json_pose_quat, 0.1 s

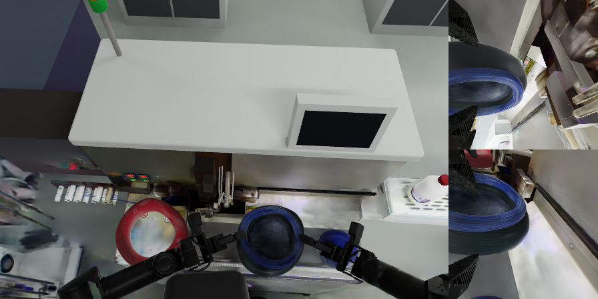R 330 -339 125, 52 59 -62, -10 -68 -73, 95. L 347 -108 127, 38 -74 -56, 4 -59 80, 95. Camera 75 -40 1342, 47 -1 -88, -2 -100 -1
{"right": {"position": [0.330, -0.339, 0.125], "rotation": [0.372, -0.887, 0.153, -0.229], "gripper": 0.095}, "left": {"position": [0.347, -0.108, 0.127], "rotation": [0.439, 0.878, 0.102, 0.163], "gripper": 0.095}}

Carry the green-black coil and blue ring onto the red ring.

{"right": {"position": [0.330, -0.341, 0.120], "rotation": [0.403, -0.876, 0.162, -0.211]}, "left": {"position": [0.348, -0.111, 0.124], "rotation": [0.439, 0.878, 0.101, 0.162], "gripper": 0.094}}
